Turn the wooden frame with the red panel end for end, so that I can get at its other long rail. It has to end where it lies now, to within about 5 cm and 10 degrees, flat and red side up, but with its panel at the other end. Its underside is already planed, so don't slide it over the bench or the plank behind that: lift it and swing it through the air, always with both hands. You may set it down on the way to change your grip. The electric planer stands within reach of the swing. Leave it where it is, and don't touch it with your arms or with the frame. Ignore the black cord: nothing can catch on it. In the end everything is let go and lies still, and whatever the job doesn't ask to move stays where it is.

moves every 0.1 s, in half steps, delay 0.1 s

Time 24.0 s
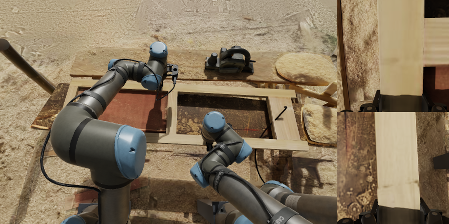C568 R555728303518598499494500400051 L492726381502600500494500400051

R500526500 L502528496
R500518500 L502522496
R500510500 L502514496
R500506500 L502510496
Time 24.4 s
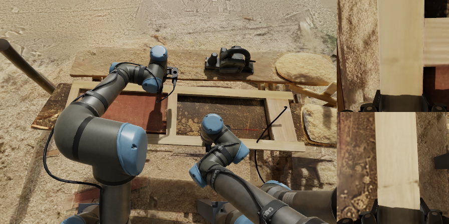C568 R555731303518598499494500400051 L492729381502600500494500400051

L502506496
L502506498
L502506498
L502506496
L502504496
L502504498
L502504498
L502504498
L502504498
L502504498
L502504498
R500502500500500500537 L502504498500500500537
R500502500500500500537 L502506498500500500537
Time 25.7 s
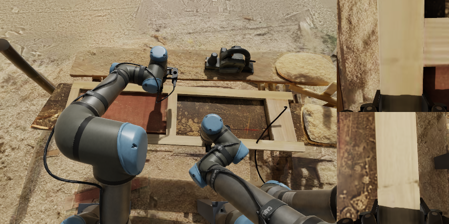C568 R555731303518598499494500400051 L492730380502600500494500400051

R500502500500500500537 L502506498500500500537
R504504498498500498529 L502504496498500502529
R504504498498500498516 L500504496498500502516
R502502498 L500504496
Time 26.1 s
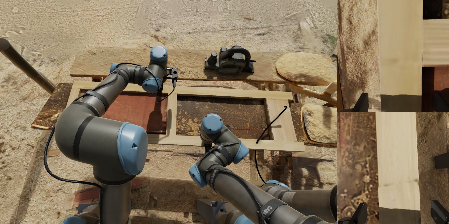C568 R555731303518598499494500400088 L493729380501600500494500400087

R502486498 L498492498
R502472498 L498478498
R502438498 L498442496
R502416496 L498414494
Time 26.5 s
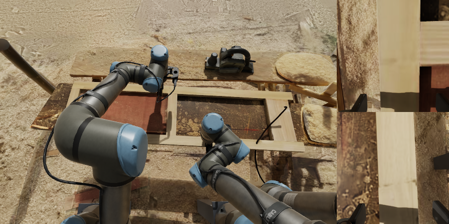C568 R555727302519598498494500400088 L493726380501600500494500400087

R505392480 L491392480
R508388464 L484388467
R513396437 L473396443
R514406423 L466410425
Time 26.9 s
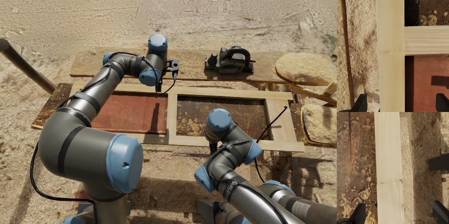C568 R557707297519598499494500400088 L491705375501600500494500400087

R518428411 L462432414
R522442409 L462442414
R519466427 L471464431
R513478445 L478476449
